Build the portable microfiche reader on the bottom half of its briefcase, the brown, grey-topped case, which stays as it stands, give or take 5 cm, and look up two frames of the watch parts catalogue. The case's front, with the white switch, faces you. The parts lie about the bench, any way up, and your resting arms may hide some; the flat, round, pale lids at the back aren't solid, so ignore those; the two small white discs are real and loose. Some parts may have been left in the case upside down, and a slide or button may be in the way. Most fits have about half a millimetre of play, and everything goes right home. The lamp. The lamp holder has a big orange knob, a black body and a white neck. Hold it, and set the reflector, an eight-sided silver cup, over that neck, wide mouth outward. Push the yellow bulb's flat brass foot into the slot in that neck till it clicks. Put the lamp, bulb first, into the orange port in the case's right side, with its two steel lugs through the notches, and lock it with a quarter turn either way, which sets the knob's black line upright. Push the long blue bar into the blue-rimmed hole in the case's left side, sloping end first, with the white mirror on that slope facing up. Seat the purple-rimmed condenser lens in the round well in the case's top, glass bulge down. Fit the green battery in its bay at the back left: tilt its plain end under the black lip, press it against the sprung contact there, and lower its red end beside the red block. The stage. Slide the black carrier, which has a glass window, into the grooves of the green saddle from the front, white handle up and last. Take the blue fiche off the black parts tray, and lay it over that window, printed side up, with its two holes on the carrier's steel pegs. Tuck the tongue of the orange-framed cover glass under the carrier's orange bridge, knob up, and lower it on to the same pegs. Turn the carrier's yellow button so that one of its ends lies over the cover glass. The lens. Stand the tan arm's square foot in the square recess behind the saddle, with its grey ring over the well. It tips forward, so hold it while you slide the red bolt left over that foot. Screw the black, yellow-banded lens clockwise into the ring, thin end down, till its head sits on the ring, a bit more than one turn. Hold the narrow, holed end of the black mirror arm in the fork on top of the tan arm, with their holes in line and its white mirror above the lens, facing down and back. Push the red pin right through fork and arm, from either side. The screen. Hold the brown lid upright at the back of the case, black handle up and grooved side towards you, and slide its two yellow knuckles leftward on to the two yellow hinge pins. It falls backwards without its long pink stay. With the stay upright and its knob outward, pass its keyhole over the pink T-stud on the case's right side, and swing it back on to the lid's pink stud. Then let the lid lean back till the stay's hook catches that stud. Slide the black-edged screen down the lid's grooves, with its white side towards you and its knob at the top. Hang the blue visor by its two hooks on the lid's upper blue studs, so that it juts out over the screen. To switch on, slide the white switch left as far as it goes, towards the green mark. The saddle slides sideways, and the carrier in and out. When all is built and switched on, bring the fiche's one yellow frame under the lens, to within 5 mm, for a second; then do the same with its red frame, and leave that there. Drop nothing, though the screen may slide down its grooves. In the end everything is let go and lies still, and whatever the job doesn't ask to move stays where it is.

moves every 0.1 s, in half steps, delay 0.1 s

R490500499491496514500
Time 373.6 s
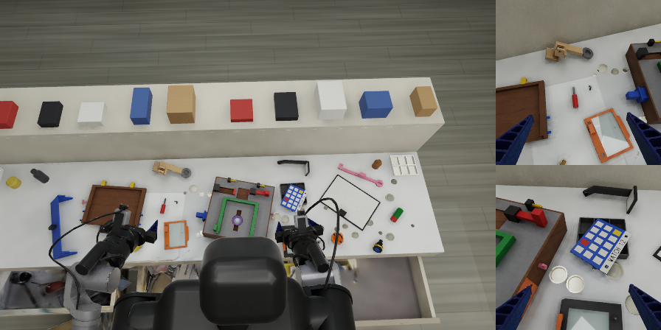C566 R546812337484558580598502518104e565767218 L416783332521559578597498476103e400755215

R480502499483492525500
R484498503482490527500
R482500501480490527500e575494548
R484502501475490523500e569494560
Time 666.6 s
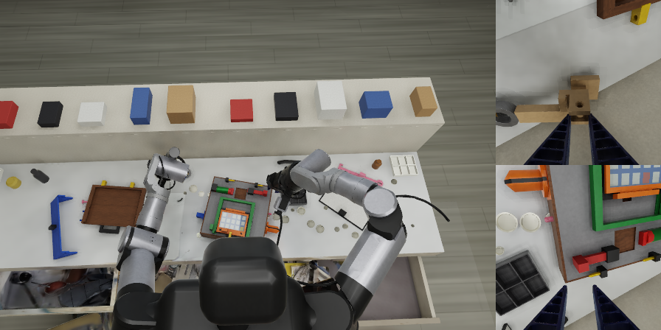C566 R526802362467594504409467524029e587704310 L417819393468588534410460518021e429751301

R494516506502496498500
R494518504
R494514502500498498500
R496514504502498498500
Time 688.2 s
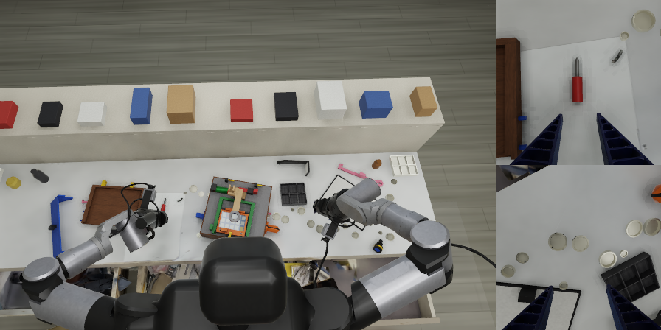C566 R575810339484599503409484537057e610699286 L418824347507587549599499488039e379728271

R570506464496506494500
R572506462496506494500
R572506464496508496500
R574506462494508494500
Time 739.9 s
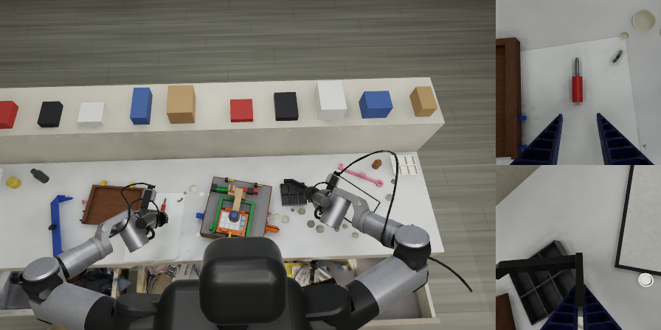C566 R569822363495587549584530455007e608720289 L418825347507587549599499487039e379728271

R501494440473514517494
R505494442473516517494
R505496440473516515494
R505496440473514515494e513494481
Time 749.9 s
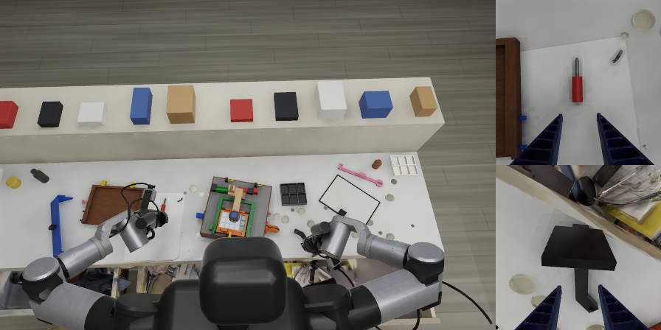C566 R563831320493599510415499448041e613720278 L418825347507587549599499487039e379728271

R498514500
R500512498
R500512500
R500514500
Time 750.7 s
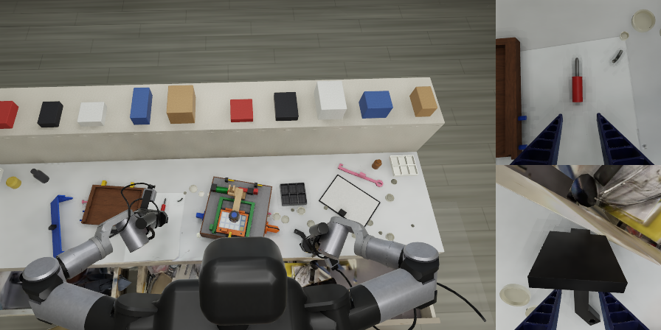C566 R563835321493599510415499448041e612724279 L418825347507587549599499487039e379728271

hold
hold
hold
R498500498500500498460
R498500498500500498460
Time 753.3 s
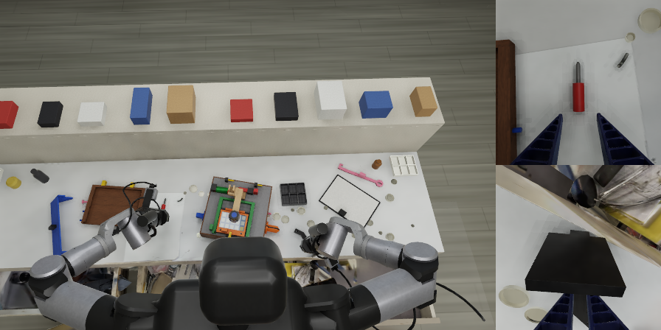C566 R563836320494599510415500448015e612724279 L418829350507587549599499487039e380732273

L502510506
L500508502
L500506504
L500508504
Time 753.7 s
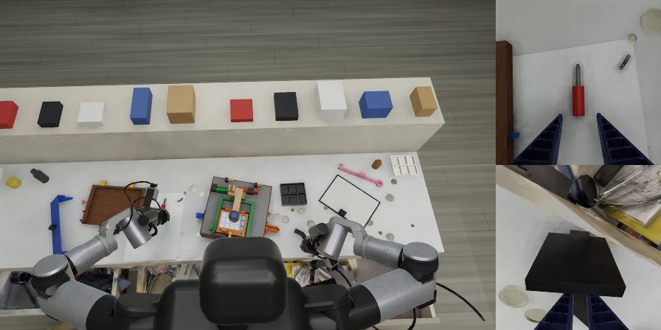C566 R563836320494599510415500448015e612724279 L418831351507587549599499487039e381733273

L502510504
L502510504
L502508504
L500508506
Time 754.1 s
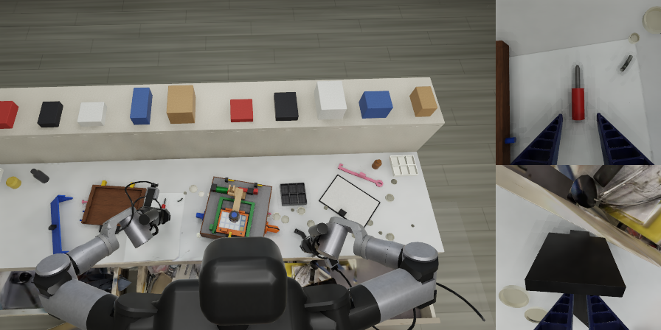C566 R563836320494599510415500448015e612724279 L419833352507587549599499487039e382734274

L500508506
L500508506
L502510504
L502508502
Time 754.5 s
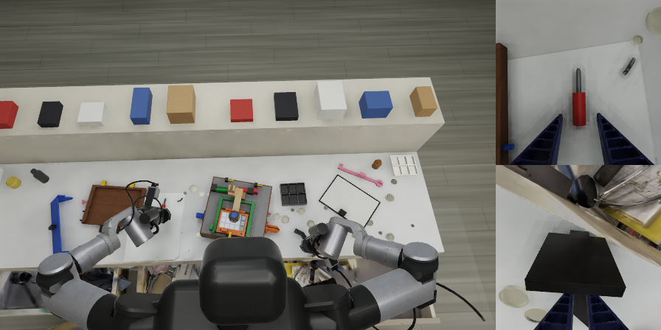C566 R563836320494599510415500448015e612724279 L419834353507587549599499487039e383735275

hold
hold
hold
hold
L500500500500502500461
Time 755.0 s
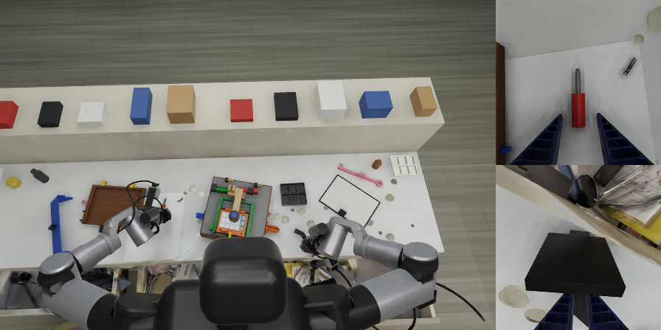C566 R563836320494599510415500448015e612724279 L419835353507587549599499487039e383736275

L500500500500502500461
L498500500500500500475
L498500500500500500486
L498500500500500500486
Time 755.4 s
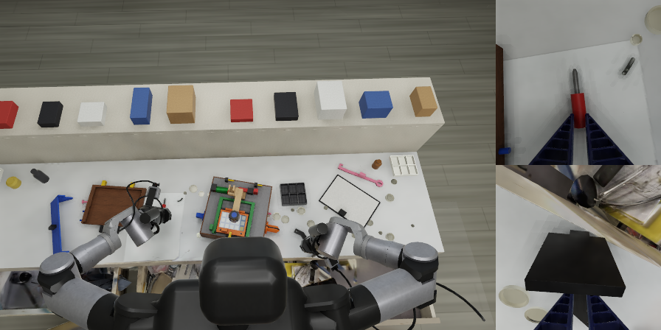C566 R563836320494599510415500448015e612724279 L419835353508587549599499486014e383735275

L498500500500500500486
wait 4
L500476500
L502450500
L519438511508514504490
L535440516514526509490
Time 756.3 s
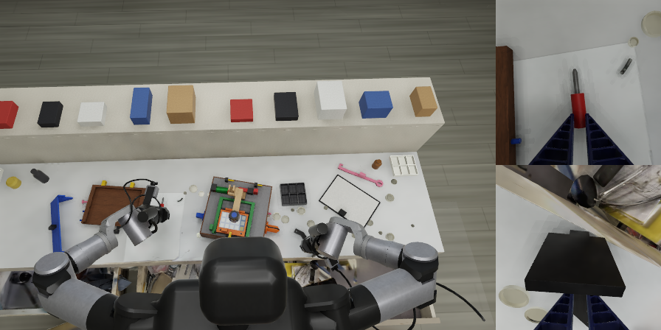C566 R563836320494599510415500448015e612724279 L419829353508587549599500484014e382732275

L541458514515532511490
L541474514515534511490
L541482510516534509490
L541480512516534509490
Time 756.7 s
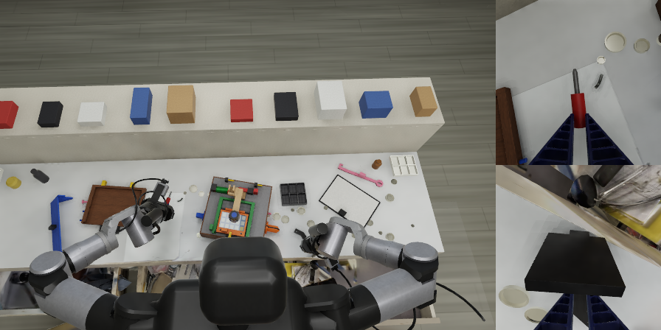C566 R563836320494599510415500448015e612724279 L426821356513582556592511463014e381729275

L541480510515532511490
L541480512517532511490
L545480511516534509490
L543482510516534509490
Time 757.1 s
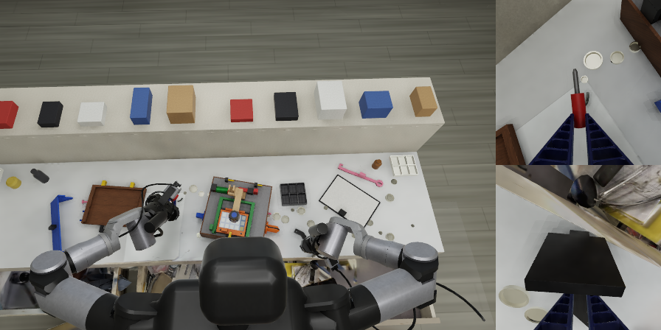C566 R563836320494599510415500448015e612724279 L434817359521576561579523444014e381729275

L543480514515534511490
L541482512515532511490
L543478514518532509490
L543480510515534511490
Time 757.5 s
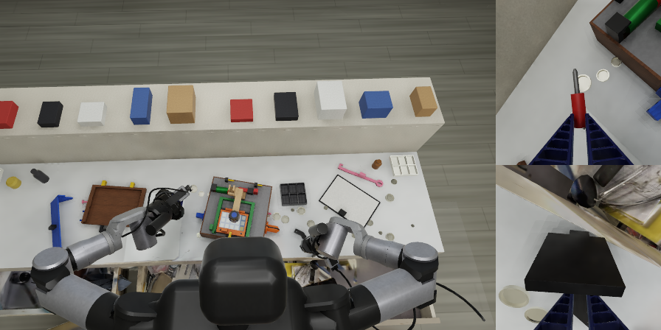C566 R563836320494599510415500448015e612724279 L443813362531571564561537430014e382728277

L541480512515534511490
L541480514516532509490
L539482512515532511490
L541480514515534511490
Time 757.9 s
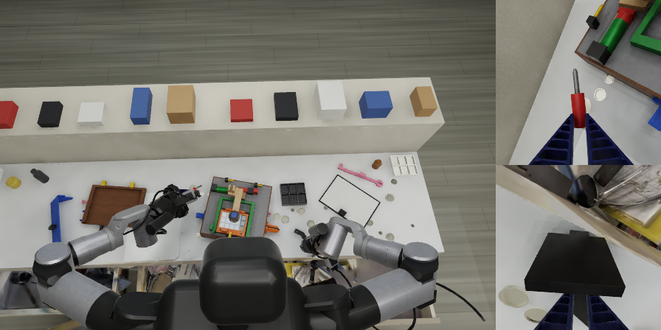C566 R563836320494599510415500448015e612724279 L451809364541566563539549422014e383727281

L541480514515534511490
L539480514517532511490
L541482512516532509490
L541482512515532511490
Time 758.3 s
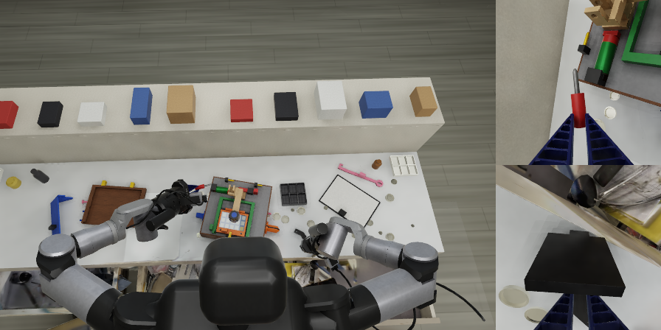C566 R563836320494599510415500448015e612724279 L459805367551563559515561422014e385723285

L539482514515532511490
L537486510514530509490
L526492507510520507490
L520502503506510504490
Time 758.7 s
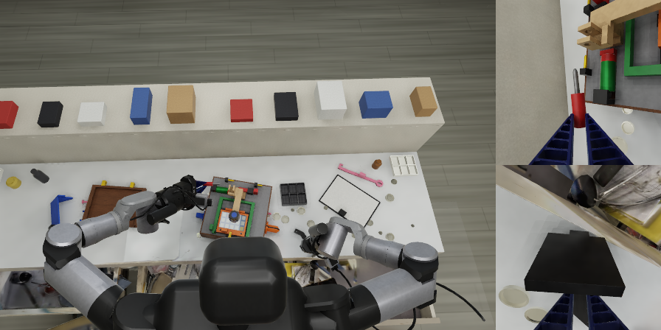C566 R563836320494599510415500448015e612724279 L466802369559561553494569428014e388720291

L520510501504506502490
L518512499
L512508501
L510506503502502500490
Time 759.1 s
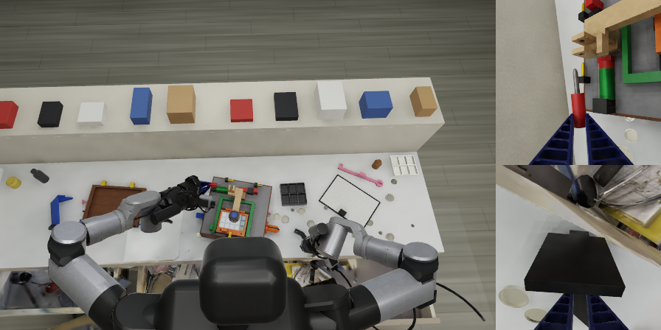C566 R563836320494599510415500448015e612724279 L470804369560561552490570429014e390721293

L510506503
L512504501502504500490
L512504499
L510504501
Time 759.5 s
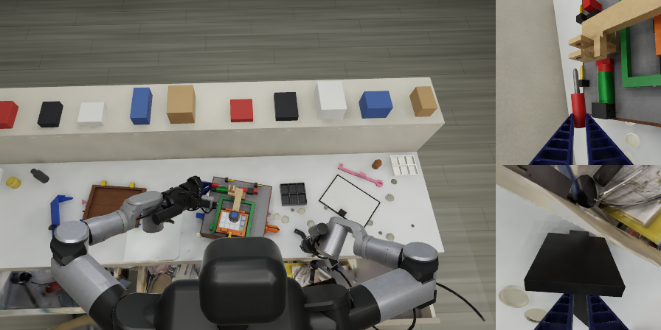C566 R563836320494599510415500448015e612724279 L471805369561560552489571430014e391723293

L508504500
hold
hold
hold
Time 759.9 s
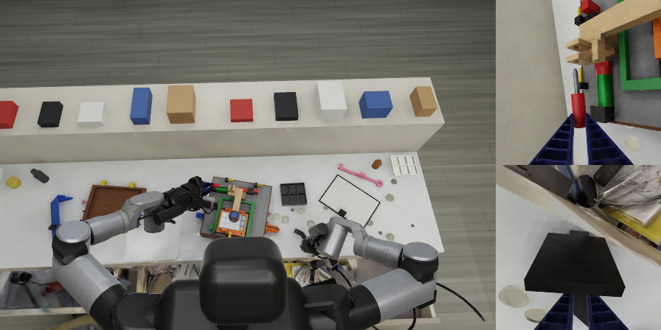C566 R563836320494599510415500448015e612724279 L472806369561560551488571431014e392724294

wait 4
R498472502
R496446502500502502490
R473436513495510514490
R455440518489516523490
R448452529490518528490
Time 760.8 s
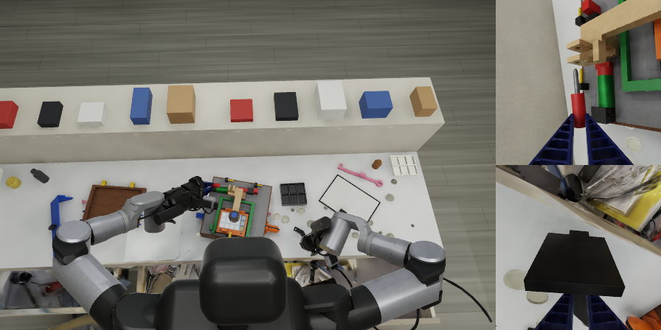C566 R559826320487599506412492453015e613718279 L473806369561560551488571431014e392724294

R450466531488520529490
R448472527486520529490
R448472529488520529490
R446472527488520529490
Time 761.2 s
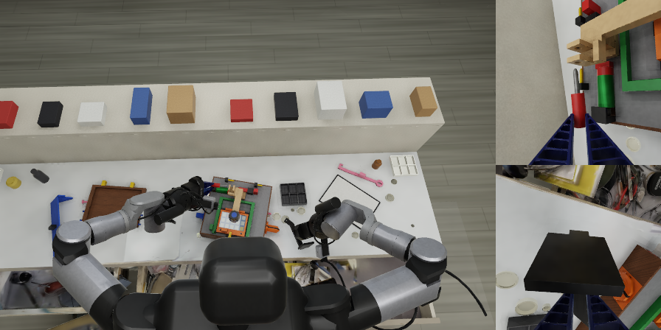C566 R548818325466594500411468468015e613717281 L473806369561560551488571431014e392724294

R448472527486520529490e494530502
R447472525486520529490e492534502
R447474525486522529490
R447474525484522529490
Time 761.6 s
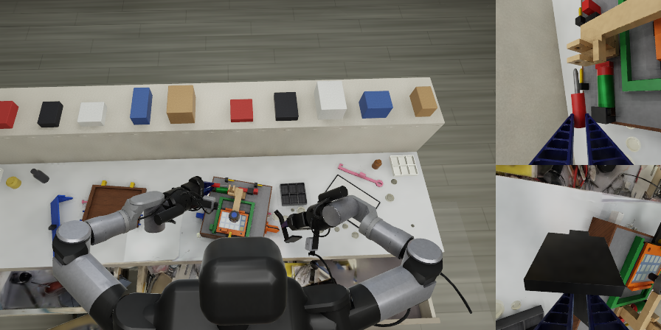C566 R536812330446584497417446485015e611722281 L473806369561560551488571431014e392724294

R449474525484520529490
R449472525486520529490
R449474523486522529490
R447474523486520529490
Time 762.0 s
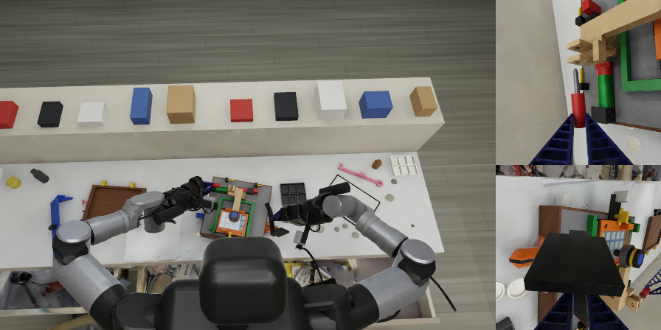C566 R524806335428570498430429504015e609729282 L473806369561560551488571431014e392724294

R447474523486520529490
R449472525486520529490
R449472525484520529490
R447472525484522529490
